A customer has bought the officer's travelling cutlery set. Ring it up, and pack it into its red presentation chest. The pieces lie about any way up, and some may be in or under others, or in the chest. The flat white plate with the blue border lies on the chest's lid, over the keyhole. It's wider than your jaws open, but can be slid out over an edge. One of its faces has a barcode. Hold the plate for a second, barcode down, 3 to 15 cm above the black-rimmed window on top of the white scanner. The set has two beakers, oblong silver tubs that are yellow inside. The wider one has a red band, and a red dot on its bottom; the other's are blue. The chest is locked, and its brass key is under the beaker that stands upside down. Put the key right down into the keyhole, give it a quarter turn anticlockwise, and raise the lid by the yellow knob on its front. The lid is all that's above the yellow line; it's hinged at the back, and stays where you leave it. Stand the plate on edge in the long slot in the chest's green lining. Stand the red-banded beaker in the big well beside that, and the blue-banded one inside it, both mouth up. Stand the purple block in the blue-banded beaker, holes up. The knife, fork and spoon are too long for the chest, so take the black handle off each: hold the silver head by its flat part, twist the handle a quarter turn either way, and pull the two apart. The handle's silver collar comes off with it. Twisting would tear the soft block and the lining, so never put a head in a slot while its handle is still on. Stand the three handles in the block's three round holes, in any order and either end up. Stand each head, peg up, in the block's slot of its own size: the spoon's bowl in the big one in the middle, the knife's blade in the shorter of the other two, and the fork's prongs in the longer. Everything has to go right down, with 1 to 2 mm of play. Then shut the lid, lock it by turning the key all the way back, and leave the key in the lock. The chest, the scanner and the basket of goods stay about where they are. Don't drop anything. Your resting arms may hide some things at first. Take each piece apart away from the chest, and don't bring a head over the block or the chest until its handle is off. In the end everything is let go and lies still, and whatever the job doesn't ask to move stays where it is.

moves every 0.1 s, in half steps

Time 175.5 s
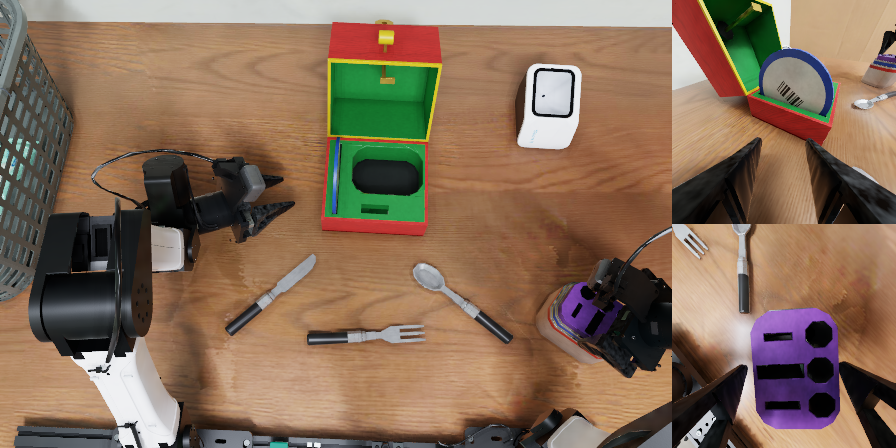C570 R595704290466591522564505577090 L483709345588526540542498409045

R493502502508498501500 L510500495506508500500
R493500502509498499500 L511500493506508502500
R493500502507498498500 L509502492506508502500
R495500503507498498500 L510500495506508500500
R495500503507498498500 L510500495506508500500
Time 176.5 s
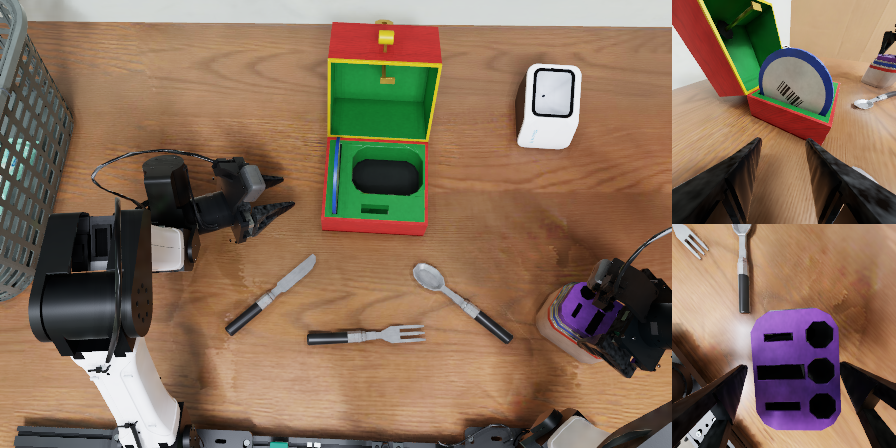C570 R595704290466591523564505577090 L483709345588526540542498409045

R495500503507496498500 L510500495506508500500
R495500503507496498500 L510500495506508500500
R495500503507498498500 L510500495506508500500
R495500503507498498500 L510500495506508502500
R495500503507498498500 L511502493506508502500
R495500503507496498500 L510500495506508500500
R495500503507496498500 L510500495506508500500
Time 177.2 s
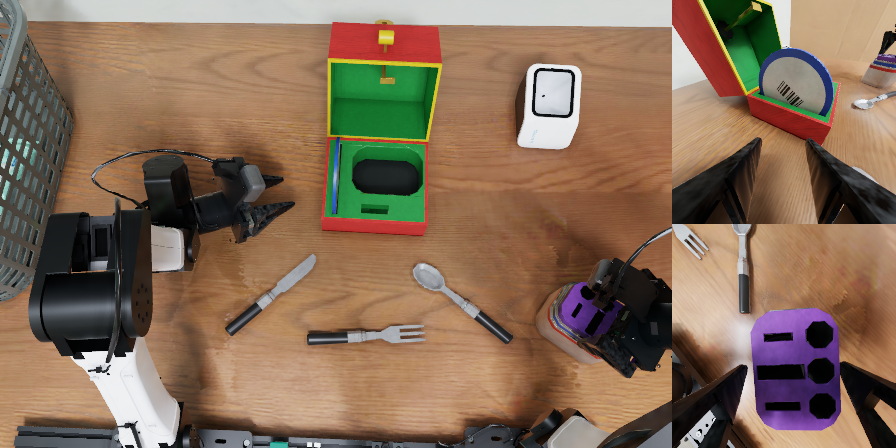C570 R595704290466591523564505577090 L483709345588526540542498409045

R495500503507498498500 L510500495506508500500
R495500503507498498500 L510500495506508500500
R495500503507498498500 L510500495506508500500
R494512504513496498500 L510500495506508502500
R494522504518496496500 L511502493506508502500
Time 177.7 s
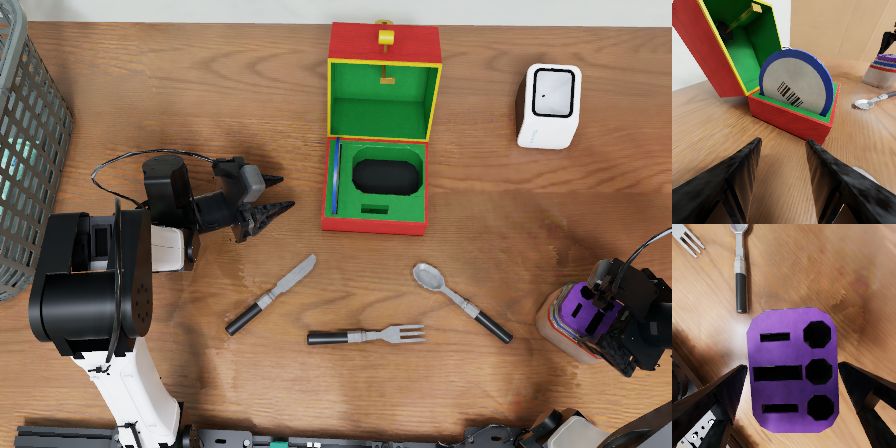C570 R595705290466591524564503577090 L483709345588526540542498409045

R491518501516496497500 L510500495506508500500
R489514501511496499500 L510500495506508500500
R491512501509498499500 L510500495506508500500
R491516501508498501500 L510500495506508500500
R491516501508498503500 L510500495506508500500
